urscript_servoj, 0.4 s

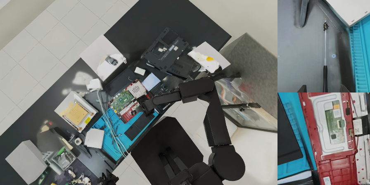R joints -71 30 96 -94 -64 15 68, 417 -73 116, 8 10 -99, 99 -11 7, 87. L joints -49 -57 0 136 52 46 -22, 215 378 122, 70 12 -71, 18 -98 0, 30. Camera 404 -21 1194, 10 -7 -99, -58 -81 0
servoj([-1.2385, 0.5157, 1.6742, -1.6323, -1.1216, 0.2685, 1.1876]) # right
rq_move(32) # right
servoj([-0.8568, -0.9974, 0.0004, 2.3691, 0.9097, 0.8049, -0.3766]) # left
rq_move(180) # left

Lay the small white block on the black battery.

servoj([-1.2216, 0.5780, 1.6257, -1.5540, -1.1457, 0.2165, 1.1097]) # right
rq_move(55) # right
rq_move(177) # left
